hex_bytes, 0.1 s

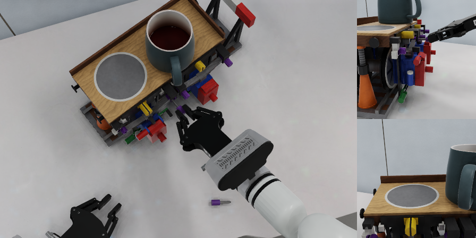R 9 799 260, -57 39 72, 78 -1 62, 10. L -127 879 104, 61 33 72, 76 1 -65, 20. Camera 922, 0 96 30, 100 0 0

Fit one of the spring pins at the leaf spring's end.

800800800800800800FFF800800800800800800AE6
